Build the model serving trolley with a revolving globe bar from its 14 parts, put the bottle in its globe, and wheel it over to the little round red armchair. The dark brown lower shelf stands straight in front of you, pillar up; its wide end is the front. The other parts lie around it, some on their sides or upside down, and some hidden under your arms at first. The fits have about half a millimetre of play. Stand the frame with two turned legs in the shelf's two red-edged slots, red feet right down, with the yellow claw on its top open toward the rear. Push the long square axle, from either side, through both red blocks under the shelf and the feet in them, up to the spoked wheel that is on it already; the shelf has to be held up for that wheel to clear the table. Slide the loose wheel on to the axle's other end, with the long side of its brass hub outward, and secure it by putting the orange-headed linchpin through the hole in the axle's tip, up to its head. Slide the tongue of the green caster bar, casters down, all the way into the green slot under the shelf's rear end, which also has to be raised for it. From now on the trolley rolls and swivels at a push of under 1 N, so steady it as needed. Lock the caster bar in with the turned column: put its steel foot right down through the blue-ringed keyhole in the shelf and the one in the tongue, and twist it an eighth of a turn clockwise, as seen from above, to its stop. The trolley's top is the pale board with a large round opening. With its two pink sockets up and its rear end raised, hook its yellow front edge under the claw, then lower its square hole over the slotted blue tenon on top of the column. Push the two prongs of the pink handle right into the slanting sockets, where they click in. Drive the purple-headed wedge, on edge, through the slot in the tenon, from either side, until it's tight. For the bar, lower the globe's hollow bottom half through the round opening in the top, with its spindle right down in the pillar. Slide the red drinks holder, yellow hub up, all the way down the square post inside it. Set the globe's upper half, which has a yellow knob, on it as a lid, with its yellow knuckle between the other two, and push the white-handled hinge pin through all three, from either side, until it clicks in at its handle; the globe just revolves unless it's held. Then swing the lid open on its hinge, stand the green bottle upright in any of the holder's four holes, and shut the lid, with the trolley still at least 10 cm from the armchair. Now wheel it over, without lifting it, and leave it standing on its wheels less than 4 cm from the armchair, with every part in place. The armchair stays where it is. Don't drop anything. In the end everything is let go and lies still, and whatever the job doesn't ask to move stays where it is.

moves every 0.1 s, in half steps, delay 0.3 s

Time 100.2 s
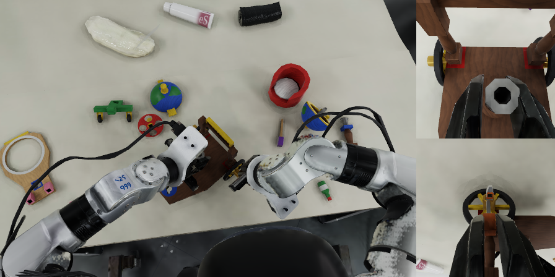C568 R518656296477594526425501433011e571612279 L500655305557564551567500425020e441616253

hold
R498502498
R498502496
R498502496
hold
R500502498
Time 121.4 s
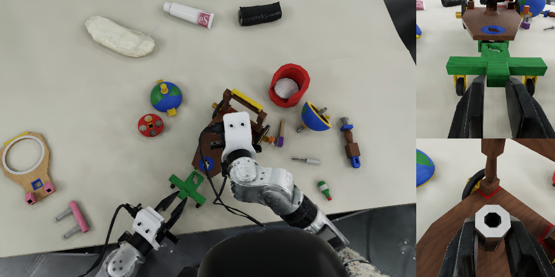C568 R511658323488551585599498514020e552646262 L487665285560513579580499440018e440631220

L504502504
hold
hold
hold
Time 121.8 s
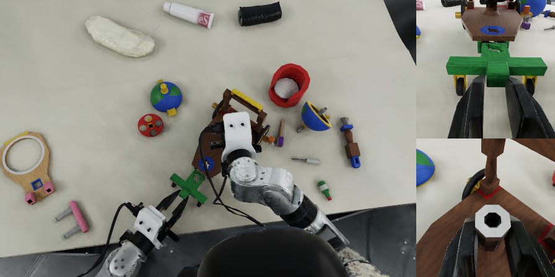C568 R511658323488551585599498514020e552646262 L488665286560513579580499440018e440632221

hold
hold
hold
L500502502502500500490
L500504502
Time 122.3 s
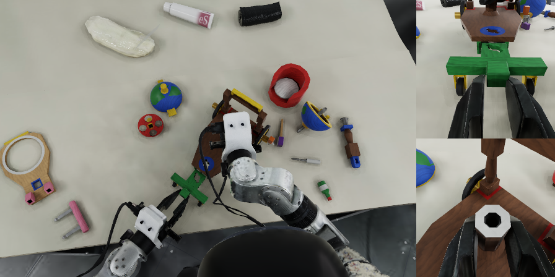C568 R511658323488551585599498514020e552646262 L488665286560513579580499440018e440632221

L502502504
L504498504
L505498507
L505500507
L509500509
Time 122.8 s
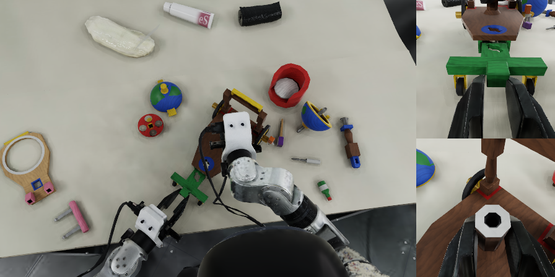C568 R511658323488551585599498514020e552646262 L488665287559513579580500440018e441632221

L509500509
L509500511
L509500511
L507500507
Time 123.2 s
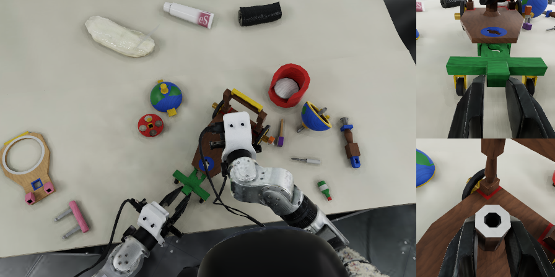C568 R511658323489551585599498514020e552646262 L489665288560512579580500440018e441633222

L504500502
hold
hold
L502500502498500498490
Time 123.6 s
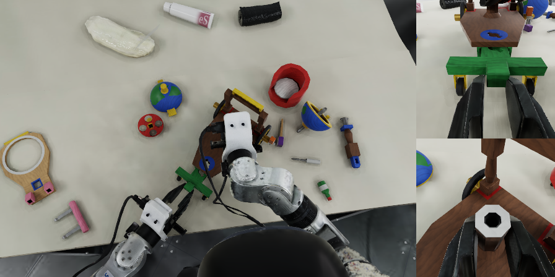C568 R511658323490551585599498513020e552646262 L490665290560512579580500440018e442634223

L502498502498502496490
L502498502
L502498504
L505500507
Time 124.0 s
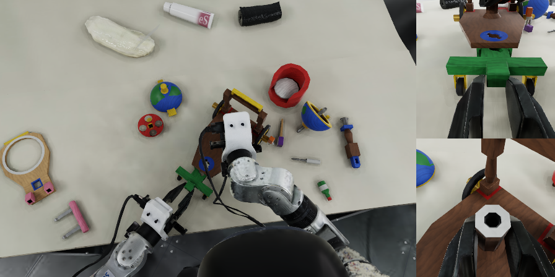C568 R511658323489551585599498514020e552646262 L491665290560512579580500440018e442634223

L507500507
L507500509
L507500509
L504500504
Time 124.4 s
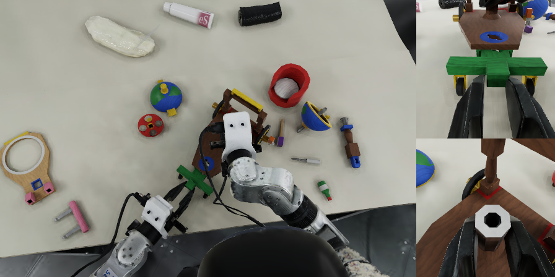C568 R511658323489551585599498514020e552646262 L491665291560512579579499439018e442635224

hold
hold
hold
L502500504
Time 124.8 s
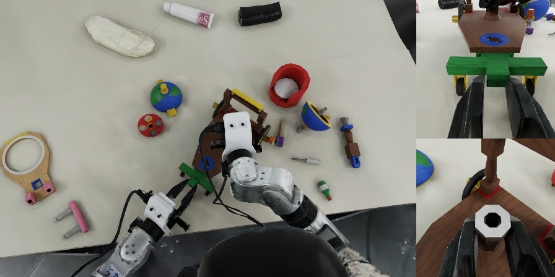C568 R511658323489551585599498514020e552646262 L492665292560512579580499439018e442635225

L503500506
L505498509
L505498509
L505500507
L505500507
R500504500 L504502504
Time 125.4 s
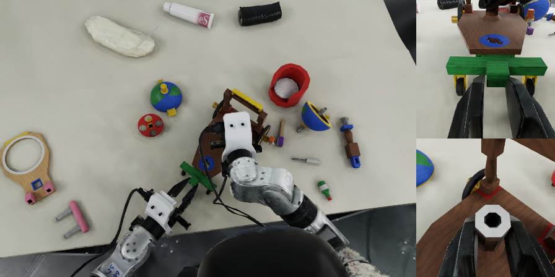C568 R511658323489551585599498514020e552646262 L493665293561512579579499439018e443636225

R498508500 L502506504
R496510500 L500508502
R496512500 L500508502
R496510500 L500506502
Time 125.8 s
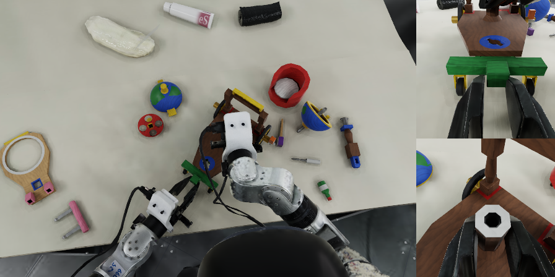C568 R511658323490551585599498513020e552646262 L493665294561512579579498439018e443637226

R498510498 L500506502
R498508498 L500506502
R498508498 L502504500
R496508496 L502504500
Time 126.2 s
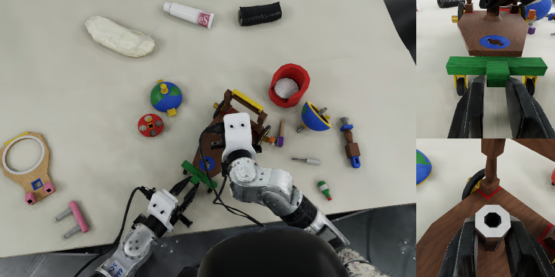C568 R511659323490551585599498513020e552647262 L493666294560512579580498439018e444637226

R496508496 L502504500
R498508496 L500504500
R498508496 L502504500
R498508498
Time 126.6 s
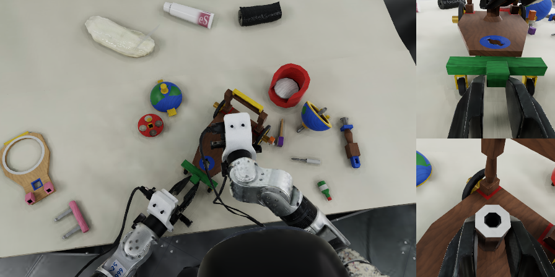C568 R511659323490550586599498513020e552647261 L493666294560511579580498439018e444638226

R498506498
R498506498
R498506498
R498506498
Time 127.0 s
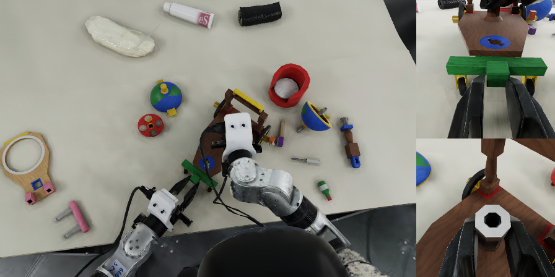C568 R511659324490550586599498513020e552647261 L493667294560511579580498439018e444638226

R498504498
R498504496
R498504496
R500502498 L498502496
R502502500 L496500496
R500500500498498500524 L498500496
R502500500500500500524
R504498502500502500518
R509494505
R509494505
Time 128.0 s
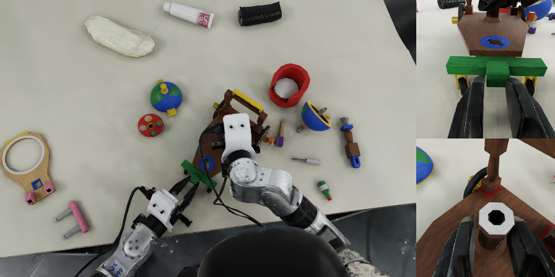C568 R510660323488552585599498515032e552647261 L493667294560511579579499439018e444638226

R509494507
R507494507
R507480491
R509466473
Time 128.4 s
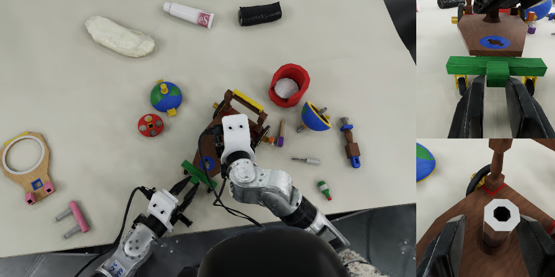C568 R510660323488552584599499515043e552647261 L493667294560511579579498439018e444638226

R505454460
R503454458
R514466463502498500500
R526478467506498503500
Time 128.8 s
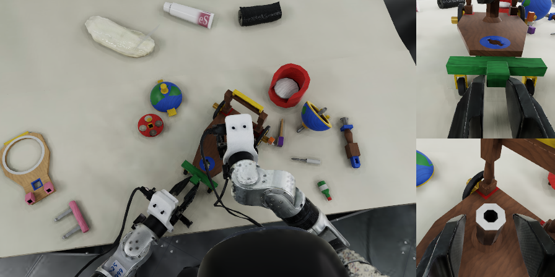C568 R512656321489551585599498513043e552647261 L493667294560511579579498439018e444637226

R537490476506498503500e522516468
R546494485506498501500e526512469
R555496492
R561498495506500501500
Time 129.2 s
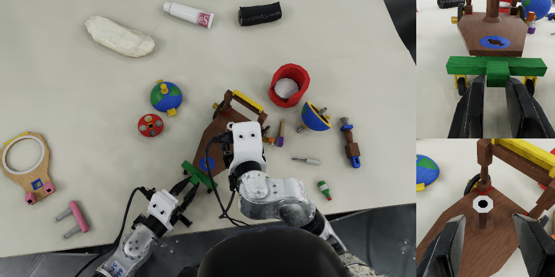C568 R515650315488549586599500514043e553648259 L493667294561511579579498439018e444637226

R567502494504498502505
R573506492502498502505
R551500496
R551502496
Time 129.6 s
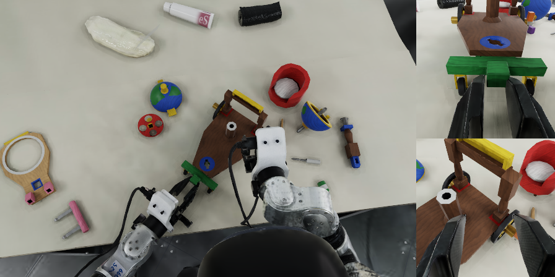C568 R525650313489547588599499513044e560649253 L493667294561511579579498439018e444637226

R561508495502498502500
R579514495
R581508497506502503500
R583508500506502501500
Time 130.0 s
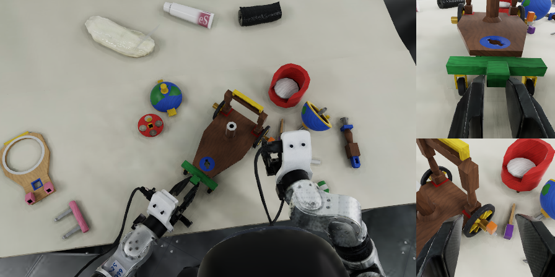C568 R534650313487546588599500515047e568648249 L493667294561511579579498439018e444637226

R583508500506504501500
R585512500506504501500
R587518496504504498500e531462443
R589518496504504496500e526464449
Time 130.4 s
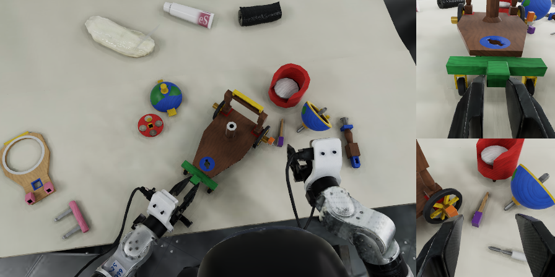C568 R549654310486546588599501515047e580643236 L493667294561511579579498439018e444637226

R587520496506504497500
R587526494506504499500
R588528492504504496500
R581530493504506496500
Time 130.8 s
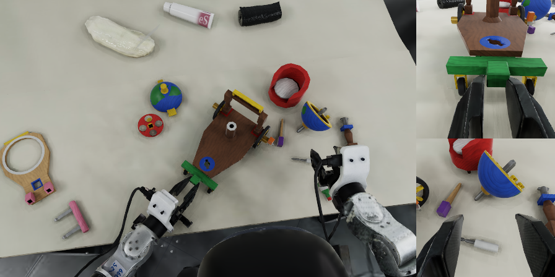C568 R561658309487545588599502514047e585638227 L493667294561511579579498439018e444637226

R571530492504506496500
R559528491504506496500
R552524490502504496500
R537516492
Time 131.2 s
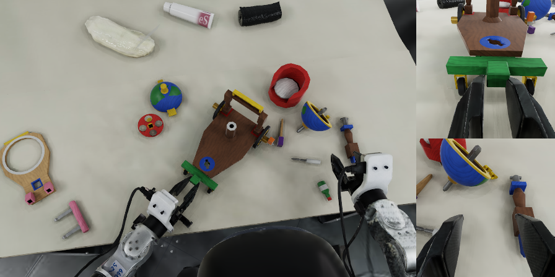C568 R575663308488542590599502512047e585636222 L493667294561511579579498439018e444637226

R530516498502506496500
R524518503504506498500
R520520504502506498500
R516522500500504498500
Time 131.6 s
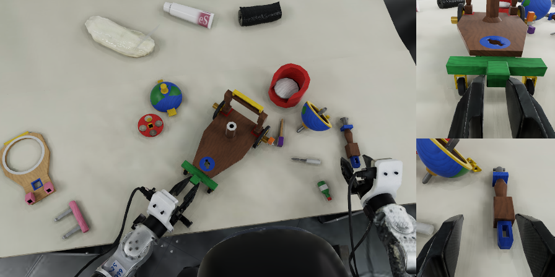C568 R581667308489539591599502511047e584637221 L493667294561511579579498439018e444637226

R516520500
R516520500500504498500
R516520500500504498500
R512516497
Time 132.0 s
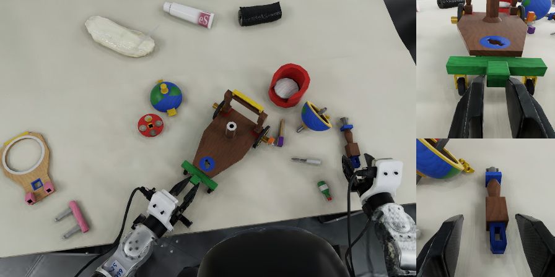C568 R583669310492536593600502508047e582639222 L493667294561511579579498439018e444637226

R511510495
R509508493
R509506493
R509506493
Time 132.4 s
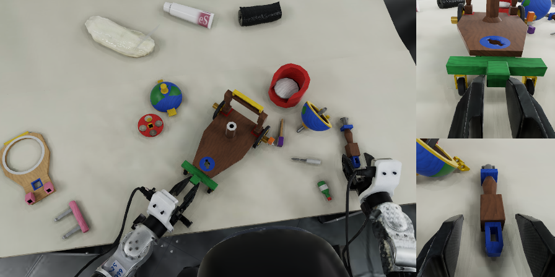C568 R584671311493535593600502507047e581640224 L493667294561511579579498439018e444637226

R509506493
R509504493
R507502495
R504500498
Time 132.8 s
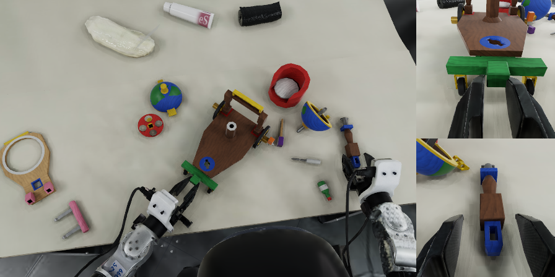C568 R584671311493535593600502507047e581640224 L493667294561511579579498439018e444637226

hold
hold
R501500512502500498500
R499502524
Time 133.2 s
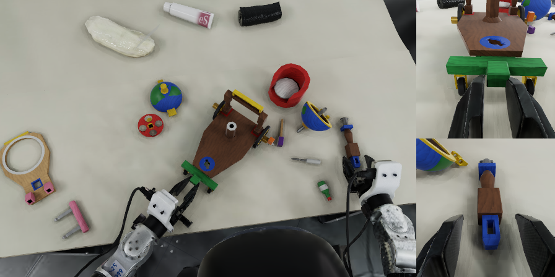C568 R585672310493536593600502507047e581640223 L493667294561511579579498439018e444637226

R497504526502498498500
R494510519
R494510513
R494510515
R494508513
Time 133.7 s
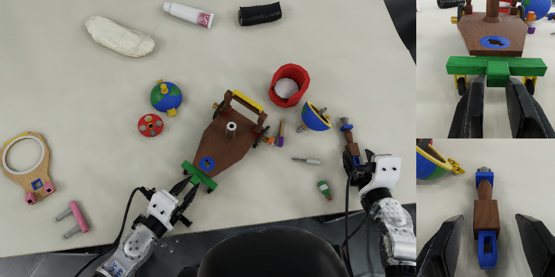C568 R585671314494534594600500506047e581641226 L493667294561511579579498439018e444637226

R494508513
R494510513
R493506509
R494506503
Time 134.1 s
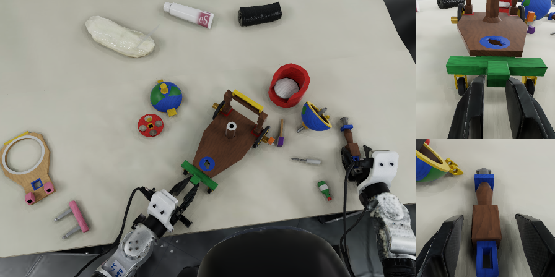C568 R585672316494534594600500507047e581642229 L493667294561511579579498439018e444637226

R492504501500498500493
R494504501500498500493
R492502501
R492502501
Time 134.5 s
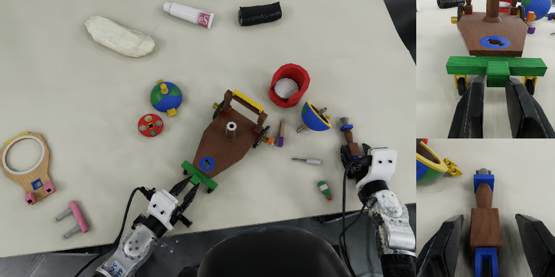C568 R585673317494535594600500507046e581642230 L493667294561511579579498439018e444637226

R494500501
R496500502
R496500502500500502492
R498500502500500500492
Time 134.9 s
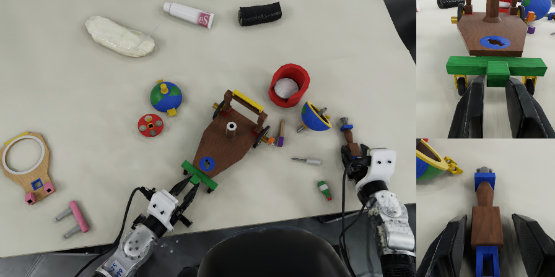C568 R585673317493535593600499507041e581642231 L493667294561511579579498439018e444637226

hold
hold
hold
hold
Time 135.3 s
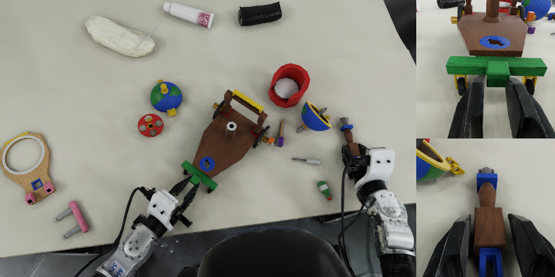C568 R585673318493535594600500508034e581642231 L493667294561511579579498439018e444637226

R500500500500500500467
R500500500500500500467
R500500500500500500480
R500500500500500500480
R500500500500500500480
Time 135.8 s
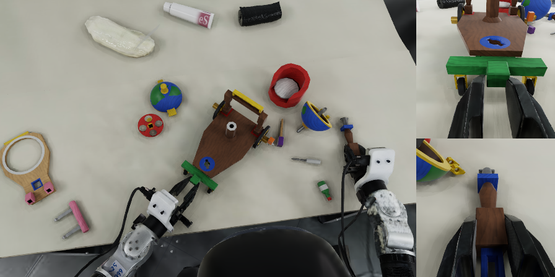C568 R585673318493535594600500508022e581642231 L493667294561511579579498439018e444637226

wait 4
R500480498500496498490
R500462498500494496490
R504456500505482489490
R508460503508472483490
R508466501510466479490
R510468497509466475490
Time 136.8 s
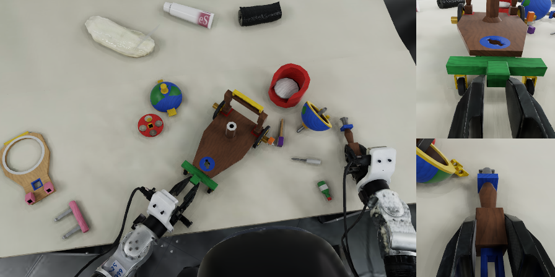C568 R584671317490536593599497511022e582641230 L493667294561511579579498439018e444637226

R504464498511466473490
R502462498511466473490
R498460496511468473490
R498458496511468471490
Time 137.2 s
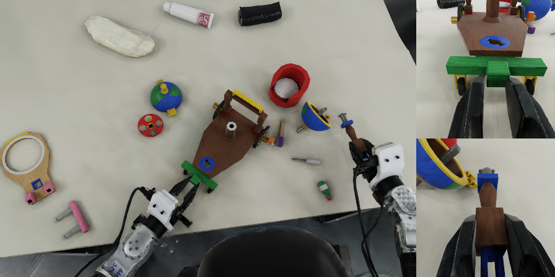C568 R584665317475533591594485532022e586637231 L493667294561511579579498439018e444637226

R493456495512468469490
R491458495512470469490
R485456494511470471490
R479456493511468471490
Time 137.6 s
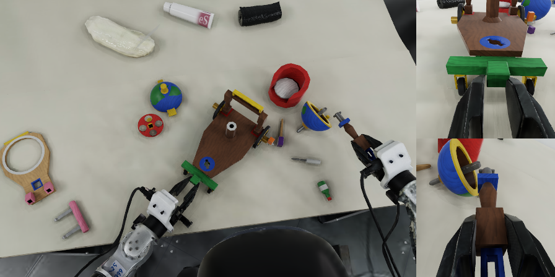C568 R582659316460534585581469550022e589633233 L493667294561511579579498439018e444637226

R473456493512468469490
R469458492512470469490
R465458492512470467490
R463458492512470467490
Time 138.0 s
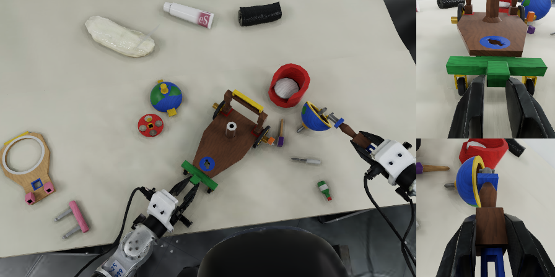C568 R578653315450538578562453563022e592628234 L493667294561511579579498439018e444637226

R459460493512470467490
R455462493510470469490
R451464492510472469490
R449466492510472469490
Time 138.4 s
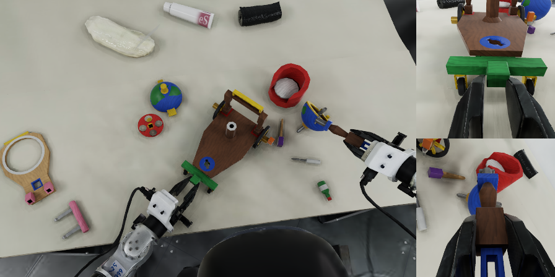C568 R571648313443545569538440570022e594623235 L493667294561511579579498439018e444637226

R447468492510472467490
R444472494510472467490
R441480491508472469490
R441484491508474469490
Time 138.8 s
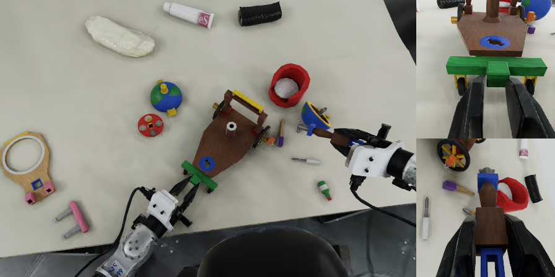C568 R562643311440552561515433572022e596618237 L493667294561511579579498439018e444637226

R439488489506474466490
R439492489504476466490
R441500489504476466490e488494553
R443510487500476466490e481512560
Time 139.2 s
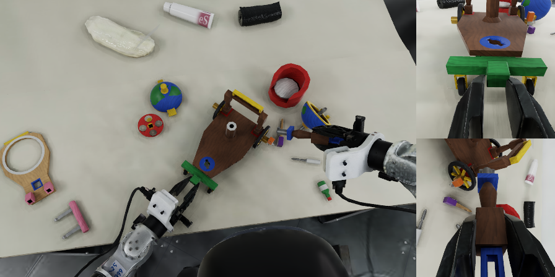C568 R549638309440561551483428567022e596611243 L493667294561511579579498439018e444637226

R445514490500478466490
R447514492500478464490
R447518492500478464490
R448514494502478464490
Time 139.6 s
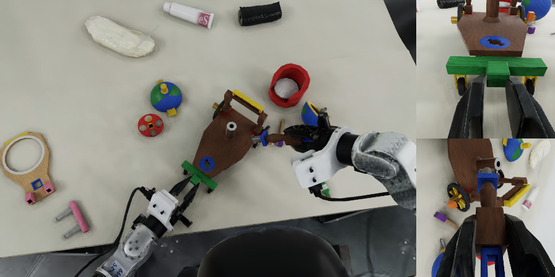C568 R537635307443569544460429558022e594609252 L493667294561511579579498439018e444637226

R450516496504478464490
R452514498506478464490
R453514503506478464490
R455512505506480464490
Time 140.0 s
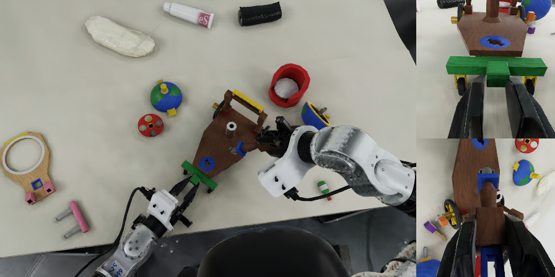C568 R523636304451580535433440544022e585612268 L493667294561511579579498439018e444637226

R457512507508480465490e437460543
R459510507508478465490e438452535
R465514506506478464490
R466516502504478468490
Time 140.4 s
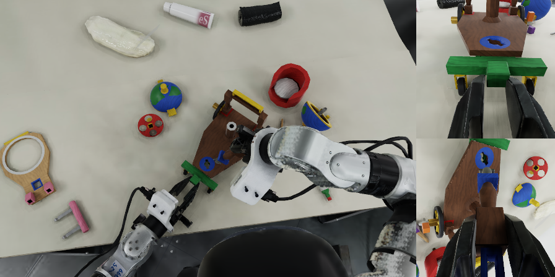C568 R512638302463588531415455528022e573610278 L493667294561511579579498439018e444637226

R481508508504488480490
R484502512506488481490e465460506
R482500512508484479490e461452504
R481502506506486481490
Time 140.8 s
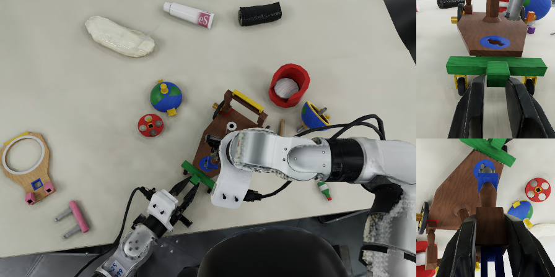C568 R505640301476593529405472511022e562604283 L493667294561511579579498439018e444637226

R487508507504486480490
R487502509507486479490
R489496511506486481490e466464496
R493500511506490485490e472462495
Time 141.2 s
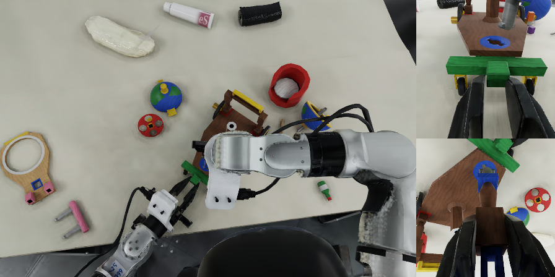C568 R502642301485594531401485499022e556598284 L493667294561511579579498439018e444637226

R499506510506492487490
R497512508504492486490
R497502512505496493490
R496492514
